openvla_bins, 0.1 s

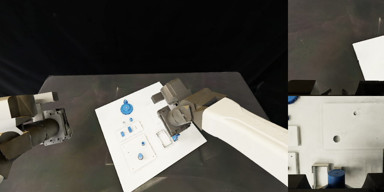R 117 143 489, -12 35 93, 88 -40 26, 30. L -279 135 444, -12 -1 99, 98 -19 12, 21. Camera 553, -1 -56 -83

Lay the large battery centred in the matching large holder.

121 129 128 129 126 126 0 128 128 128 128 128 128 75
